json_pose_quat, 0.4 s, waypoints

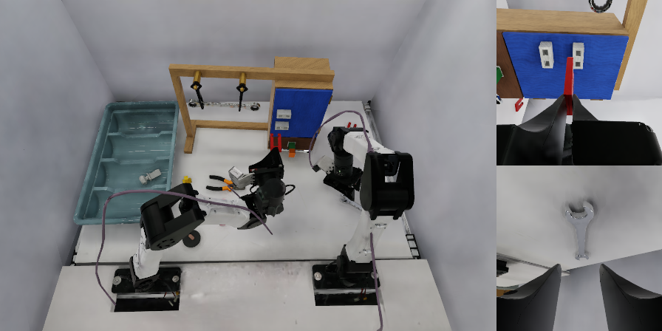R 264 -372 66, -20 -24 -95, 78 -63 -1, 43. L 331 -89 223, 99 11 0, 0 4 100, 8. Camera -167 10 942, 53 -2 -85, -2 -100 1
{"right": {"position": [0.264, -0.372, 0.066], "rotation": [0.065, 0.891, 0.426, -0.144], "gripper": 0.043}, "left": {"position": [0.331, -0.089, 0.223], "rotation": [0.479, 0.462, 0.537, 0.518], "gripper": 0.008}}

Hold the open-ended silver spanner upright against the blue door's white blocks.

{"right": {"position": [0.257, -0.378, 0.064], "rotation": [0.075, 0.887, 0.426, -0.161]}, "left": {"gripper": 0.000}}
